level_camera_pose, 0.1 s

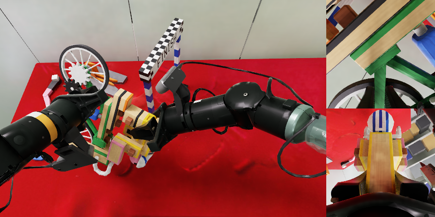R -66 447 225, -86 51 6, -32 -44 -84, 31. L -162 381 272, 25 46 85, -86 51 -2, 9. Camera 693, -3 85 52, 100 4 0
R484612306414551506468456416031 L459595318525546585414551498009

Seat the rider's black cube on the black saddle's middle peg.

R484612305413550504470455416000 L460595318525546585414551498000
